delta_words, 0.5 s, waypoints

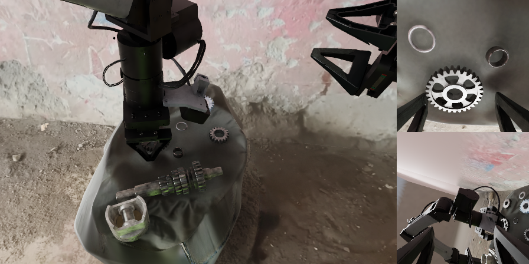R 177 199 346, -89 -5 45, 10 95 30, 69. L -78 391 333, -4 100 -4, 19 -3 -98, 78. Camera 408, 2 75 66, 100 -2 0

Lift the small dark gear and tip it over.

R right 0 close 1 L right 63 up 58 away 13 tipaway 4 ccw 21 tipright 5 open 1
